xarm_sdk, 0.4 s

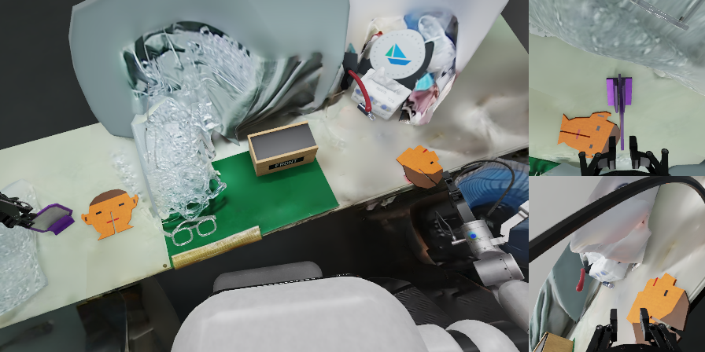R 336 -536 82, 99 2 -11, -8 -61 -79, 27. L 390 584 128, 12 -18 -98, 82 57 0, 16. Camera 119 20 844, 37 -5 -93, -15 -99 0
right.set_servo_cartesian([335.9, -535.9, 82.0, -98.2, -37.2, -84.1])
right.set_gripper_position(330)
left.set_servo_cartesian([390.2, 584.1, 128.1, -180.0, 12.2, 124.5])
left.set_gripper_position(197)

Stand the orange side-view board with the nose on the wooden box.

right.set_servo_cartesian([319.9, -528.9, 59.6, -92.6, -21.9, -93.5])
right.set_gripper_position(318)
left.set_servo_cartesian([390.1, 584.1, 128.1, -180.0, 12.2, 124.5])
left.set_gripper_position(199)
